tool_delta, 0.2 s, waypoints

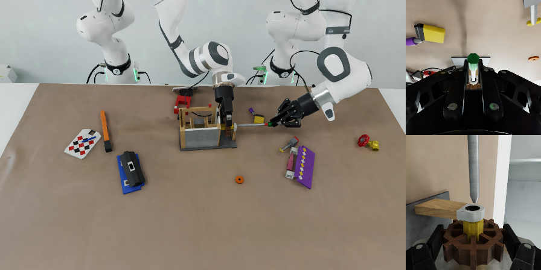R 117 784 625, 8 38 -92, 3 -92 -38, 76. L 298 770 649, -73 68 -7, 10 0 -100, 17. Camera 853, 2 80 60, 100 -3 0

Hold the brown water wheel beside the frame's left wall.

R499500500500500499459 L498499503500501500484
